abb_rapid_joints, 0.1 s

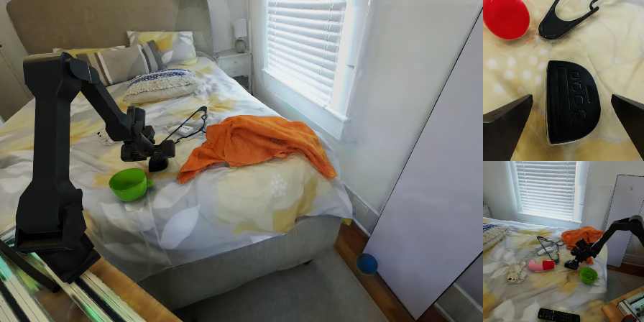R joints 35 133 65 16 0 0, 281 -404 47, 34 -50 -80, -82 -57 1, 85. Camera -428 26 535, 47 -66 -58, -84 -53 -8
MoveAbsJ [34.9,133.5,64.9,15.6,0.5,-0.3], vmax, fine, tool0;
g_MoveTo 84.5;

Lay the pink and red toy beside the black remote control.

MoveAbsJ [34.8,130.6,63.5,14.5,0.1,-0.1], vmax, fine, tool0;
g_MoveTo 86.0;
